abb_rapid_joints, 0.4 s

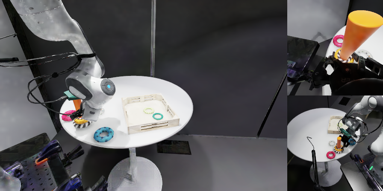R joints -11 20 20 -145 67 134 26, 365 208 65, -17 72 -67, 97 23 -1, 74. Camera 183 -488 530, 60 64 -49, 72 -69 -1
MoveAbsJ [-11.4,19.7,20.5,-144.9,66.6,133.9,26.4], vmax, fine, tool0;
g_MoveTo 73.7;

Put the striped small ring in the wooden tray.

MoveAbsJ [-10.8,21.0,20.2,-143.7,66.6,134.4,25.7], vmax, fine, tool0;
g_MoveTo 74.2;
